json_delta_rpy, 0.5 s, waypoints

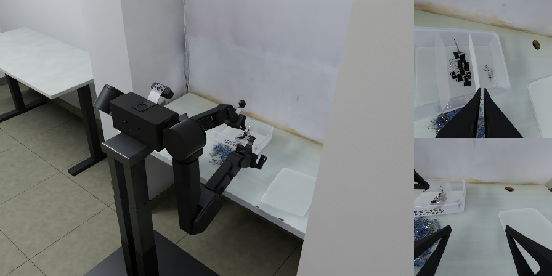R 443 -231 120, 93 0 -36, 0 -100 1, 99. L 583 -57 126, 56 -27 -78, -9 -96 26, 6. Camera -818 -1002 1214, 63 53 -56, 65 -76 0

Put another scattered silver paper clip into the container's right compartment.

{"left": {"position": {"x": 22.1, "y": -42.9, "z": -3.6}, "rotation": {"roll": -4.3, "pitch": 1.6, "yaw": -5.5}, "grip": 0.05}}
